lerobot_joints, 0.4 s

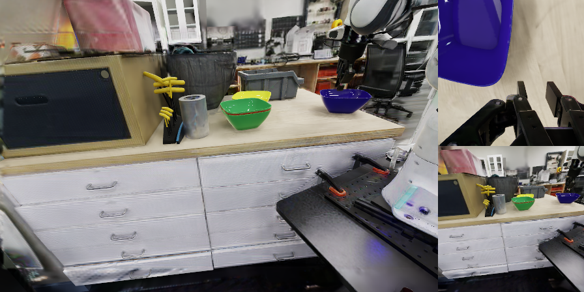R joints -10 -29 -13 -160 -23 146 -55, 383 -172 148, 23 -21 -95, -72 62 -31, 28. Camera -96 573 308, 82 -33 -47, -42 -91 -8
{"j1.pos": -10.4, "j2.pos": -29.3, "j3.pos": -12.8, "j4.pos": -160.3, "j5.pos": -22.9, "j6.pos": 146.1, "j7.pos": -55.4, "grip.pos": 32}

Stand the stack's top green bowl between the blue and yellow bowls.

{"j1.pos": -5.3, "j2.pos": -31.5, "j3.pos": -8.3, "j4.pos": -162.1, "j5.pos": -20.2, "j6.pos": 145.0, "j7.pos": -52.3, "grip.pos": 32}
